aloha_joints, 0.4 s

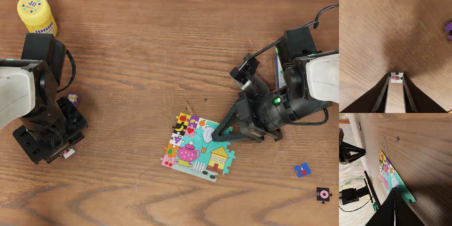R joints 14 129 73 -33 -55 3, 330 -21 12, -20 80 -57, 11 -56 -82, 0. L joints -1 105 57 -43 0 -44, 294 243 13, -2 0 -100, 67 -74 -1, 23. Camera 5 1 850, 39 7 -92, 6 -100 -5
[-0.017, 1.839, 0.993, -0.744, 0.007, -0.763, 0.26, 0.252, 2.243, 1.268, -0.572, -0.965, 0.052, 0.00]

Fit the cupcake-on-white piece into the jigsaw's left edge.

[-0.043, 1.771, 1.041, -0.812, 0.002, -0.671, 0.19, 0.252, 2.267, 1.243, -0.564, -0.865, 0.065, 0.00]
